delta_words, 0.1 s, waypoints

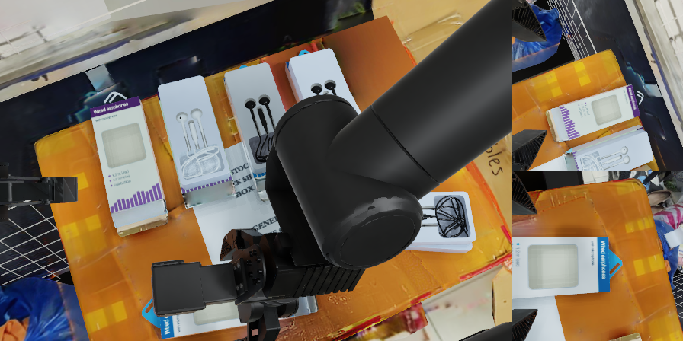R -33 647 67, -31 95 -5, -15 1 99, 102. L -259 510 171, -1 94 34, 100 1 2, 99. Camera 698, 0 94 35, 100 0 0

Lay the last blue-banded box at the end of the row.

R down 10 tipaway 0 open 1 L away 1 ccw 1 open 1
